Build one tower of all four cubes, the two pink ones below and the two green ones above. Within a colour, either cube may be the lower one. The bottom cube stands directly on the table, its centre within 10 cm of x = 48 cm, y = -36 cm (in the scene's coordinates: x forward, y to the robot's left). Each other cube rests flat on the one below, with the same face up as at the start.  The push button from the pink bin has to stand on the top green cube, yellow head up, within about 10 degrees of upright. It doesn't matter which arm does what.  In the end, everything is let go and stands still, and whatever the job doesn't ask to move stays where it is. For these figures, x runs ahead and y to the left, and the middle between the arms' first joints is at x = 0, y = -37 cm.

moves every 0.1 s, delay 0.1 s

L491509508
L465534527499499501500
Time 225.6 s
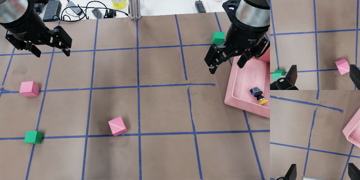C566 R563620317502599484598502521087 L435607327502600507600498499088

L425570549498498501500
L429566545
L393597552497497502500
L415577537498498501500
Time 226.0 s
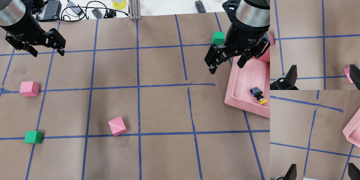C566 R563620317502599484598502521087 L420621337502600506600498500088

L381606535497498502500
L407583523498498501500
L379608515497498501500
L407584507497498501500
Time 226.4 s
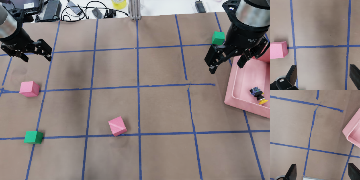C566 R563620317502599484598502521087 L398640345500600504600500502088

L389600496497498500500
L417576493498498500500
L412581485498498500500
L427568483
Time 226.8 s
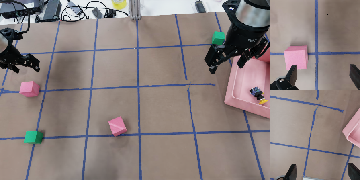C566 R563620317502599484598502521087 L371665345500600501600500504088

L447550486
L466533490
L481518494
L491509497
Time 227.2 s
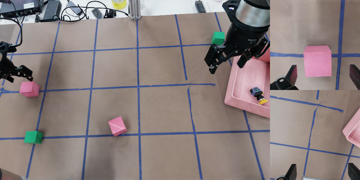C566 R563620317502599484598502521087 L359676342500600500600500504088

L495504498
L498502499
hold
hold
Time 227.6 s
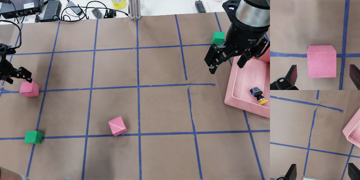C566 R563620317502599484598502521087 L358677342500600500600500505088

hold
L500506498499499500500
L500512496
L500517494499498500500
L501520493500497500500
L501517494
L501517496
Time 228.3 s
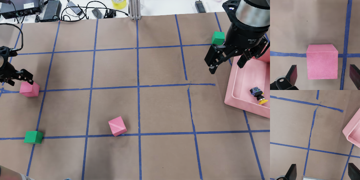C566 R563620317502599484598502521087 L358681340500600500600500506088

L500517498
L500518499
L500518500
L500517500
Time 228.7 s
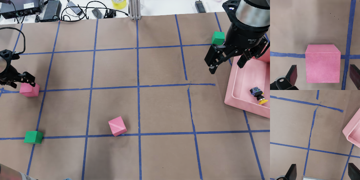C566 R563620317502599484598502521087 L358685340500600500600500507088

L500516500
L500512500
L500511500
L500510500
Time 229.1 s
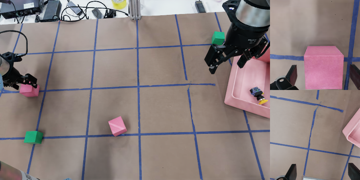C566 R563620317502599484598502521087 L358689339500600500600500507088

L500508500
L500506500
L500504500
L500502500500500500460
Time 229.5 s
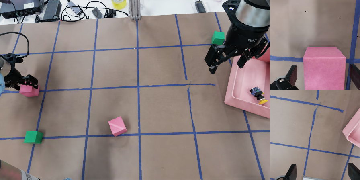C566 R563620317502599484598502521087 L358691339500600500600500507088

L500501500500500500460
L500501500500500500460
hold
L500500500500500500460
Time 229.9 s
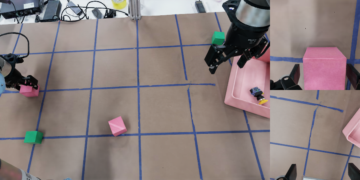C566 R563620317502599484598502521087 L358691339500600500600500507072

L500500500500500500460
L500500500500500500460
L500500500500500500460
L500494500500500500460
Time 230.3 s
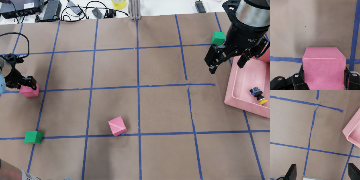C566 R563620317502599484598502521087 L358691339500600500600500507058

L500488500
L500482500
L500478501
L500482501
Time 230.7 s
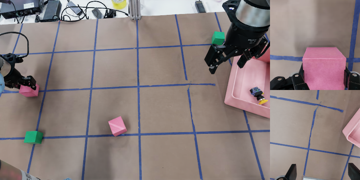C566 R563620317502599484598502521087 L358689339500600500600500507058

L500487501
L500492501
L500494501
L500496501
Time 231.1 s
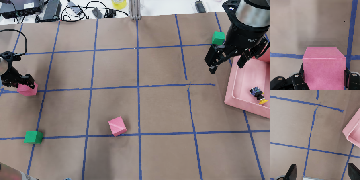C566 R563620317502599484598502521087 L358686339500600500600500507058

L500497501
L500498501
hold
hold
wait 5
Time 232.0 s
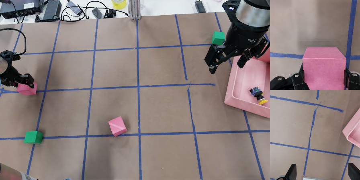C566 R563620317502599484598502521087 L358685340500600500600500507058

L506500502
L524500509
L553500517
L588500525
L624501528
L605502522
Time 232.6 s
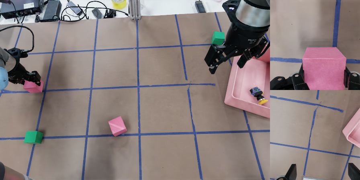C566 R563620317502599484598502521087 L369685343500600500600500507058

L629502518
L651502510
L625502505
L647502495
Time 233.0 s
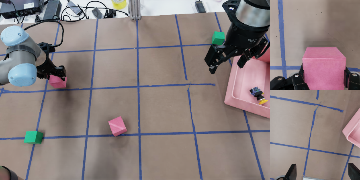C566 R563620317502599484598502521087 L400685348500600500600500507058

L609501493
L631501482
L599501484
L622501471
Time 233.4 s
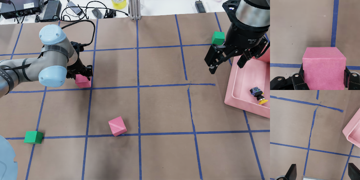C566 R563620317502599484598502521087 L435685347500600500600500507058

L636501458
L611502463
L617502453
L610502449
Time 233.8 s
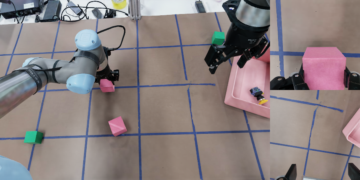C566 R563620317502599484598502521087 L461685339500600500600500507058

L601501448
L580501455
L554501468
L531502480
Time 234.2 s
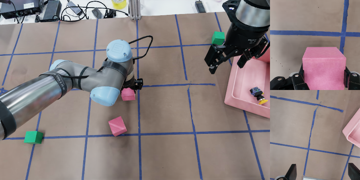C566 R563620317502599484598502521087 L485685328500600500600500507058

L516502490
L507502495
L503502498
L501502499
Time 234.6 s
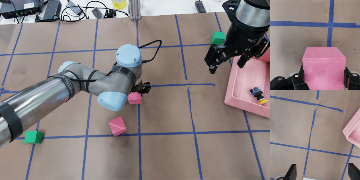C566 R563620317502599484598502521087 L490685324500600500600500507058

hold
hold
hold
hold
hold
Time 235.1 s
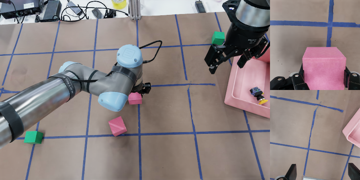C566 R563620317502599484598502521087 L491685324500600500600500507058

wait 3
L500504500
L500509500
L500513500
L500512500
L500512499
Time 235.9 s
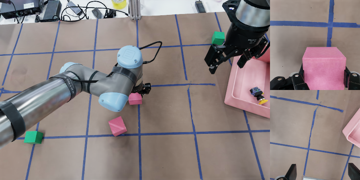C566 R563620317502599484598502521087 L491687324500600500600500507058

L500511499
L500508499
L500506499
L500504499500500500530
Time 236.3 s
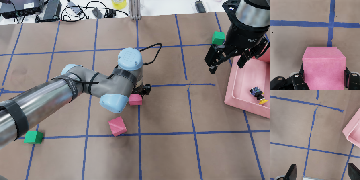C566 R563620317502599484598502521087 L491689324500600500600500507058

L500503499500500500530
L500502499500500500530
L499501500500500500530
L499495500500500500529
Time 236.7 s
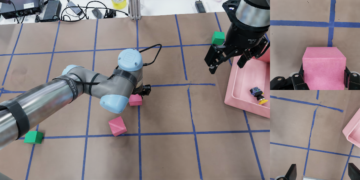C566 R563620317502599484598502521087 L491690324500600500600500507065

L499488500500500500515
L500482500
L500477500
L500474501
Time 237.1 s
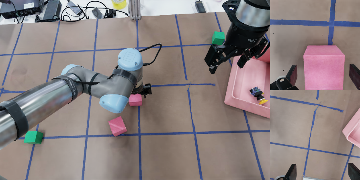C566 R563620317502599484598502521087 L491689324500600500600500507087

L500479501
L500484501
L500490501
L500494501
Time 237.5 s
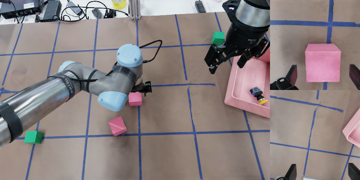C566 R563620317502599484598502521087 L491684324500600500600500507087

L500496501
L500498500
hold
hold
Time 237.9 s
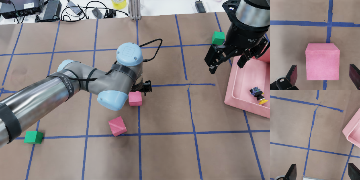C566 R563620317502599484598502521087 L491683324500600500600500507087

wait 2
L494497491500497500500
L480489467500490500500
L462483435500482500500
L446480408500474500500
L440484394500471500500
L447490405500474500500
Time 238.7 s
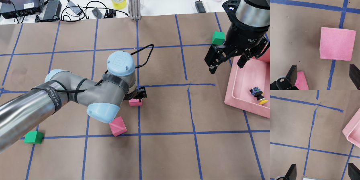C566 R563620317502599484598502521087 L483679311500600500598500520087

L462496431500481500500
L477499457500488500500
L488500477500494500500
L494501489500497500500
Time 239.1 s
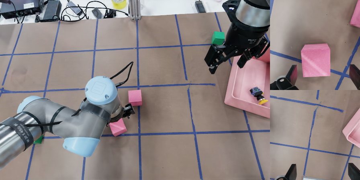C566 R563620317502599484598502521087 L473677293500600500593500537087

L497501495
L498501498
hold
hold
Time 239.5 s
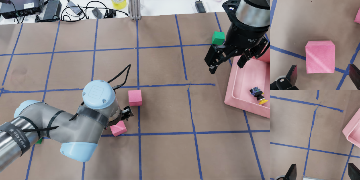C566 R563620317502599484598502521087 L472677291500600500592500538087

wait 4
L500506501
L500512501
L499518501
L499522501
L499523501
L499524501
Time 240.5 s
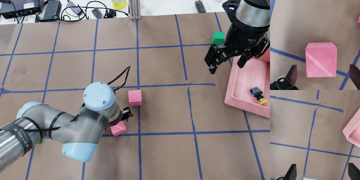C566 R563620317502599484598502521087 L472680291500600500592500539087

L499525500
L498525500
L499521500
L499517500
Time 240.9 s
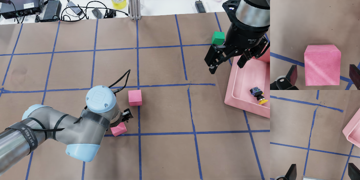C566 R563620317502599484598502521087 L471687291500600500592500539087

L499514500
L500510500
L500507500
L500505500500500500460
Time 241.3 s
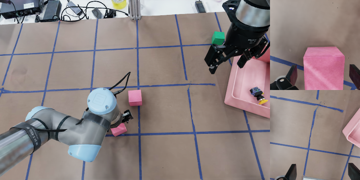C566 R563620317502599484598502521087 L471690291500600500592500539087

L500503500500500500460
L500502500500500500460
hold
L500501499499500500460
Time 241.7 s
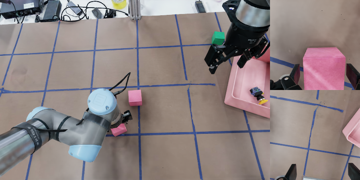C566 R563620317502599484598502521087 L471690291500600500592500539072

L500501499499500500460
L500501499499500500460
L500500499500500500460
L500494500500500500460
